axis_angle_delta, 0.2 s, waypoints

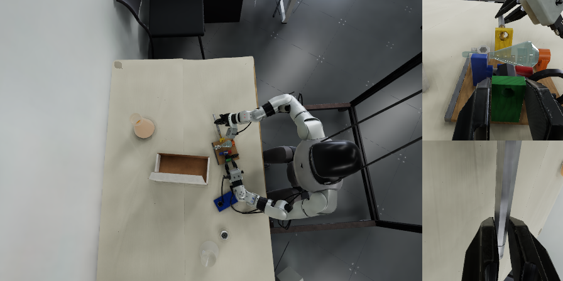R 352 -286 40, 78 -12 -62, 63 11 77, 10. L 314 -87 39, 19 -98 -10, -98 -19 1, 24. Camera 417 89 1143, -2 -25 -97, -100 10 0

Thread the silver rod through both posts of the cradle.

right position: -0.3 1.2 -0.2; rotation: 0.71 0.04 0.70 0.7; gripper: 0.0
left position: 0.0 0.1 -0.2; rotation: 0.59 0.79 -0.16 0.5; gripper: 1.2
